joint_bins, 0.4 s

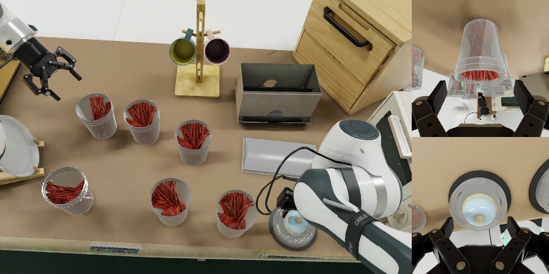R joints 10 -35 11 -163 14 118 23, 253 -263 66, -19 4 -98, -21 -98 0, 88. L joints 3 31 13 -80 -37 76 -42, 581 397 151, -32 -64 -70, 89 -45 0, 88. Camera 2 6 857, 53 -1 -85, 3 -100 4

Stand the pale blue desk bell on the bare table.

129 136 129 124 129 140 127 255 128 129 128 130 128 127 127 255
